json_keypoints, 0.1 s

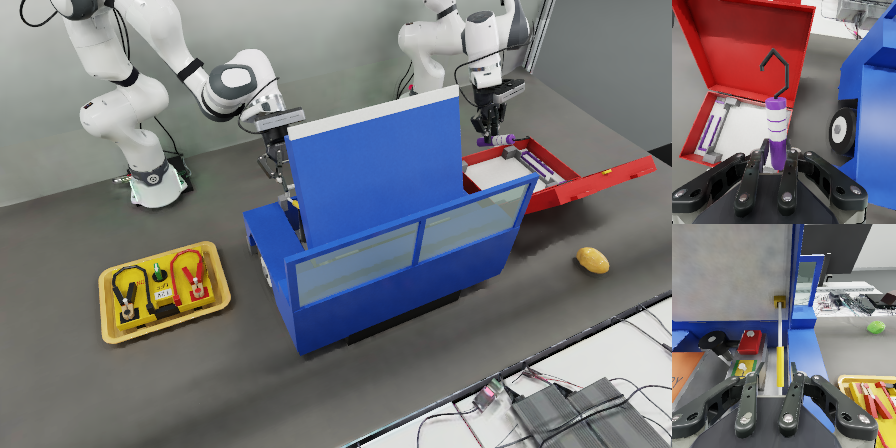R 475 -190 306, 75 0 -66, 0 -100 0, 42. L 449 457 246, 35 11 -93, 26 -97 -2, 28. Camera 1335 -459 1077, -64 29 -71, 41 91 0
{"right": {"points": [384.1, -190.5, 385.0, 474.5, -159.2, 306.2, 474.6, -220.8, 306.0]}, "left": {"points": [407.2, 443.5, 357.4, 455.3, 433.6, 245.3, 442.8, 480.3, 246.2]}}

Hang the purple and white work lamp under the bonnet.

{"right": {"points": [384.0, -190.5, 384.9, 474.4, -158.8, 306.2, 474.5, -221.1, 305.9]}, "left": {"points": [394.0, 409.8, 371.6, 448.1, 415.3, 264.2, 443.0, 434.7, 264.5]}}
